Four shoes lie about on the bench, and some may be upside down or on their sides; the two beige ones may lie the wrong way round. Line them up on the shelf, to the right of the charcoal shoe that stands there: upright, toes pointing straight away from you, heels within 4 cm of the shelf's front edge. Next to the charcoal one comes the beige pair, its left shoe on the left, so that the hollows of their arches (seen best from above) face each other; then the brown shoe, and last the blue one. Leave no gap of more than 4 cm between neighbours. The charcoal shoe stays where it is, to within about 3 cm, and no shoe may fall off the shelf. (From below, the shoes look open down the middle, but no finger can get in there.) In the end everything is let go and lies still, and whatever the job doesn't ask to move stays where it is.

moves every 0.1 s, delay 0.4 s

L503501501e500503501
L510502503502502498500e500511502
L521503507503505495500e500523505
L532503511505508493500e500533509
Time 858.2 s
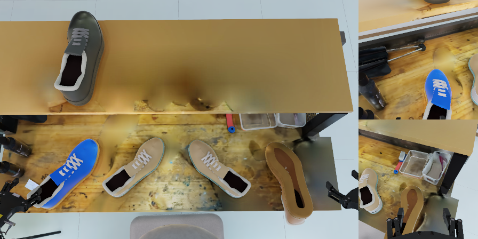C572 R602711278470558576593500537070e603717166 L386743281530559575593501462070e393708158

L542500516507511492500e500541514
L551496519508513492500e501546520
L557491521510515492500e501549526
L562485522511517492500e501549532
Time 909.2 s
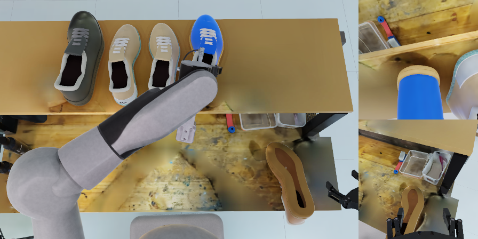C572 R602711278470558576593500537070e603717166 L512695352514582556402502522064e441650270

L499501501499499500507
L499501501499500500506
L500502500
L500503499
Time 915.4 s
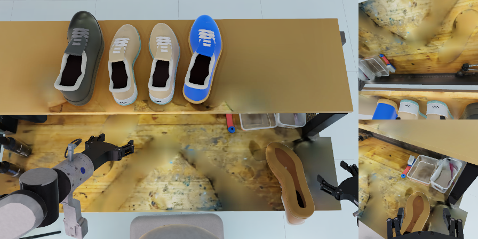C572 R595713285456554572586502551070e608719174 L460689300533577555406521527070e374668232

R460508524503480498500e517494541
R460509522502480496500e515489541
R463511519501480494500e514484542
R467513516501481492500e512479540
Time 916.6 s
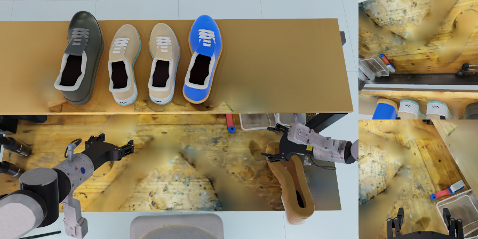C572 R561728307430566528527489596070e623704213 L460689300533577555406521527070e374668232

R541504502500497483500e493461500
R541504499499499486500e493467497
R542502496499501487500e493471494
R540498496499501488500e493475492
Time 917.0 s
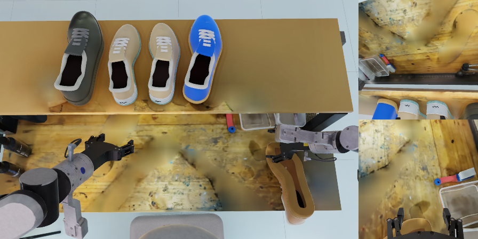C572 R569737308446583517512487598070e622688219 L460689300533577555406521527070e374668232

R536496495499501490500e493479493
R530496495500502492500e494483493
R523497495500502494500e496488493
R514497498500501497500e497493496
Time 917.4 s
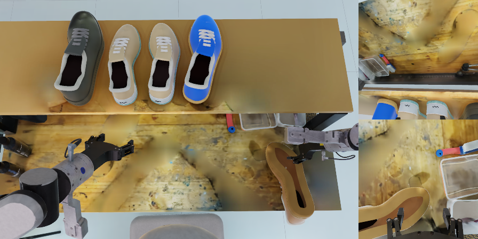C572 R583739306460591515509488599070e620677218 L460689300533577555406521527070e374668232

R506498500e499497499
hold
hold
hold
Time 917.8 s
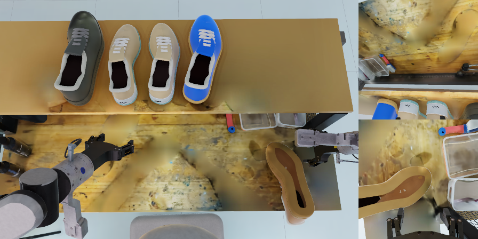C572 R594738304469594515509488599070e618671216 L460689300533577555406521527070e374668232

hold
R502500499e500500499
R505502496501499499500e500499495
R509504492e500499490
R513505489502499498500e500499486
R515506487502498498500e500500483
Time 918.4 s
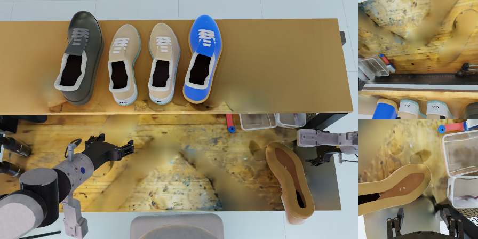C572 R595738304470594515509488599070e617670215 L460689300533577555406521527070e374668232

R515508484503498499500e500502480
R515510481503498500500e500503477
R514511479503498501500e500505476
R511512480503498502500e500507476
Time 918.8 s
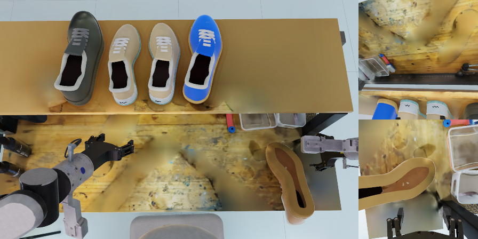C572 R599740300471595515507487599070e617670211 L460689300533577555406521527070e374668232

R507513480503497503500e500509477
R503513481503497503500e500510478
R500512484503498504500e500510480
R497509488503498504500e500510484
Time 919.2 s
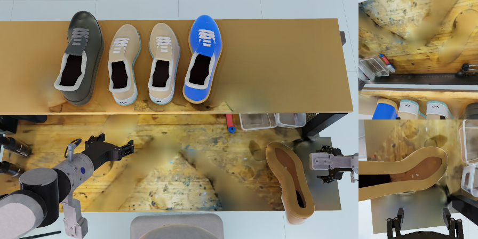C572 R605746291470594517504483599070e617672202 L460689300533577555406521527070e374668232

R497507491503498503500e500508488
R497504495502499502500e499505492
R499501498e500502496
hold
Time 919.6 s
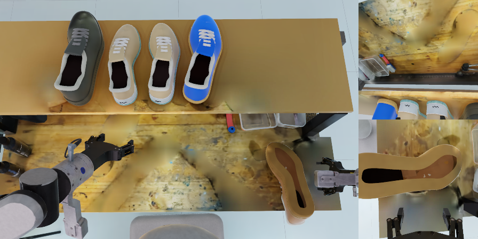C572 R605751284464592519501480598070e617675195 L460689300533577555406521527070e374668232

hold
hold
hold
R499506501500500500460
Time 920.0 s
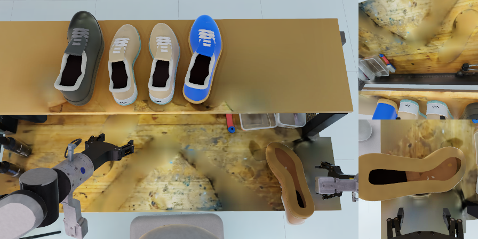C572 R605752282463591520501479598070e617677193 L460689300533577555406521527070e374668232

R499512501500500500460
R498515500500499500460
R498516499500499500460
R498516500500499500472
R497515500499499500488
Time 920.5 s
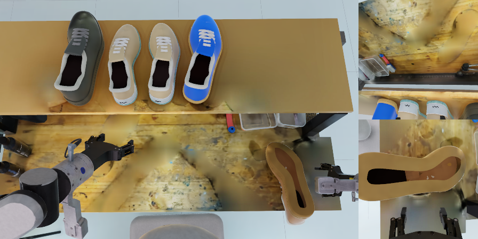C572 R605754283463591520501478598050e617677193 L460689300533577555406521527070e374668232

R497515500
R498515500
R495513499
R491510498
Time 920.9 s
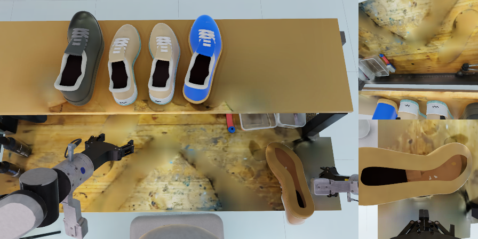C572 R605760283463591520500478598000e618678194 L460689300533577555406521527070e374668232

R490505497
R491501497
R492499498
R492499498
